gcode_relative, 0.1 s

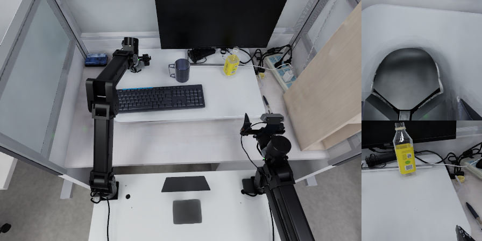R 243 -293 107, 99 4 -14, 3 -99 -12, 87. L 631 235 18, 64 10 -76, 15 -99 0, 83. Camera -142 30 816, 47 -2 -88, -4 -100 0

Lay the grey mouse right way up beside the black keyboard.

T2 G91 G1 X-0.5 Y-0.1 Z1.1 A-0.3 B0.0 C0.0 S47.8
